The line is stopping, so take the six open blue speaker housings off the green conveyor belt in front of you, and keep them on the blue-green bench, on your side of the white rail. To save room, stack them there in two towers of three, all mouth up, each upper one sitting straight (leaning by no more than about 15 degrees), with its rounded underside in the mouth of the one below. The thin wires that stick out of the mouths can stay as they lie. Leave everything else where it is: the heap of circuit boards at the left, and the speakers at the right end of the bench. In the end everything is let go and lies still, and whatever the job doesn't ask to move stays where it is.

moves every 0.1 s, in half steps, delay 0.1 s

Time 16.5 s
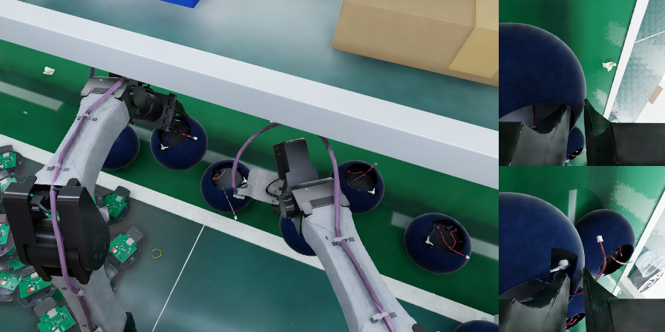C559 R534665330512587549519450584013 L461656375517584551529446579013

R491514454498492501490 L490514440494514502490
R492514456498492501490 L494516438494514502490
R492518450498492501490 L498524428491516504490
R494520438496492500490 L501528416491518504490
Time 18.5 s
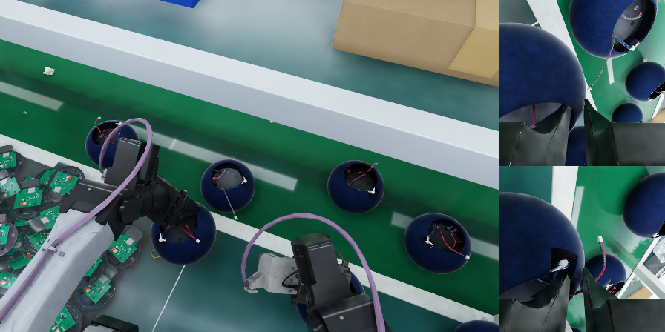C559 R538666291508585552511447584013 L473662319529586542555449566013

R494532451491494499490 L515544443488506509490
R496536455491494499490 L516544445486504509490
R494542455491494499490 L516548445487504511490
R497542452489496500490 L516550441487504511490
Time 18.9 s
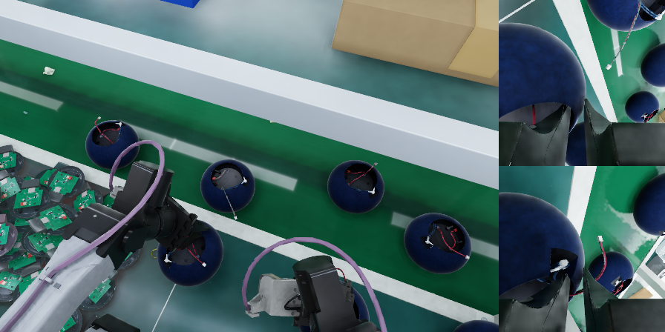C559 R538667284506585552509447584013 L478664308532586540559449563013

R496540456489496500490 L511546449487502511490
R496536467491498499490 L504540466488500513490
R495538476491500499490 L500546477488498513490
R495540481489500498490 L498550484490498512490
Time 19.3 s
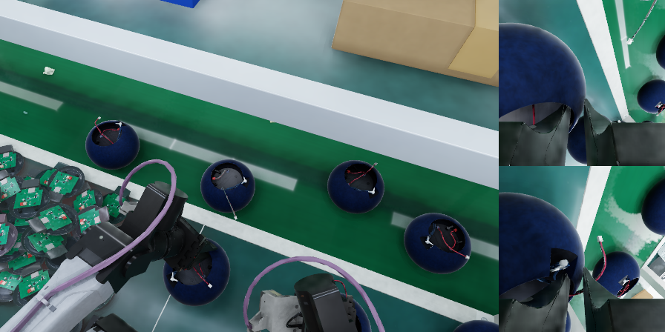C559 R538669279505585552507447585013 L481667301533587537561450562013

R496542484490502497490 L497552486490498512490
R497538486491502499490 L497546493492498512490
R498536488491502499490 L497542493493498511490
R498534490493502498490 L497542493493498511490
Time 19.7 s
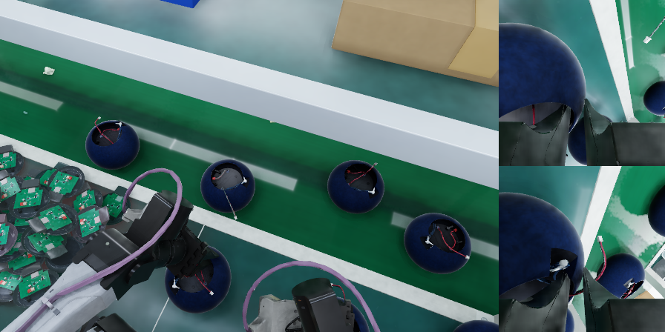C559 R538672278506586551507449586013 L481671299532588536562452562013

R496534491494500500490 L496542491493500511490
R498534490493500498490 L497540493493500511490
R498530490493500498490 L496536495493500511490
R496528491493500498490 L495530498493498511490
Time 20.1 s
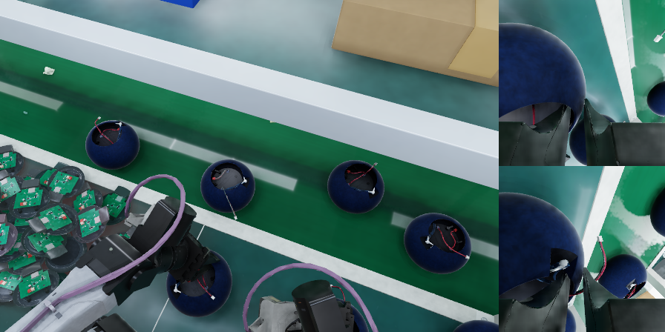C559 R538673278505586551507448585013 L482673297532588536562452562013

R497526493493500498490 L494528500493498511490
R497526493493500498490 L494528500493498511490
R497526493493500498490 L494528500493500511490
R497522493493502498490 L494528500493500511490
